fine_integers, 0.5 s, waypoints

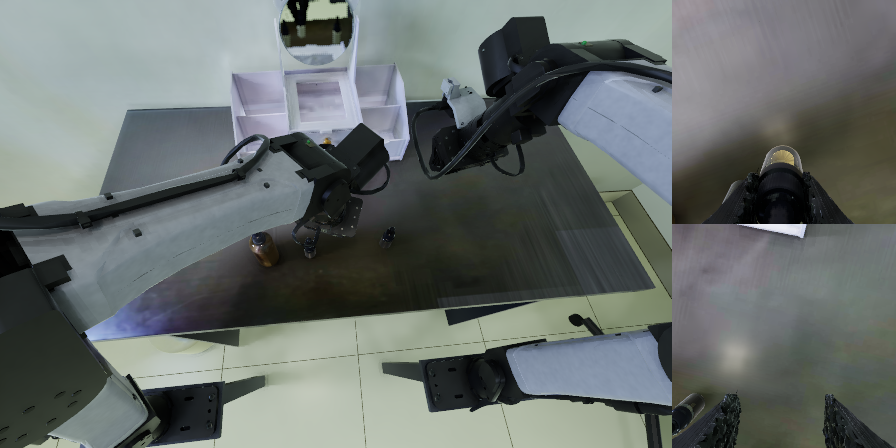R 363 -246 170, 34 7 -94, 21 -98 0, 44. L 296 -33 91, 28 -11 -95, -35 -94 1, 23. Camera 55 1 568, 44 -8 -90, -9 -99 4
36262,-24559,16994,-30395,-3202,-5414,4357,29635,-3289,9075,29996,-5382,4545,2284

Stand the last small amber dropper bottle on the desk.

36262,-24567,17001,-30410,-3210,-5416,4432,27506,-6166,8028,29989,-4723,5316,1575
